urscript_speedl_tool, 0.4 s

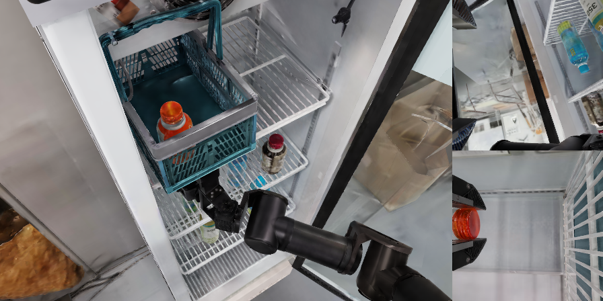R -157 766 530, -64 0 77, 77 0 64, 38. L 27 948 161, 71 29 64, 42 -91 -5, 106. Camera 1177, 0 83 56, 100 0 0

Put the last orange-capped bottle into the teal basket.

speedl(in_tool([0.003, 0.000, -0.137, 0.00, 0.00, 0.00]), a=5) # right
rq_move(255) # right
speedl(in_tool([0.000, 0.000, 0.000, 0.00, 0.00, 0.00]), a=5) # left
rq_move(0) # left
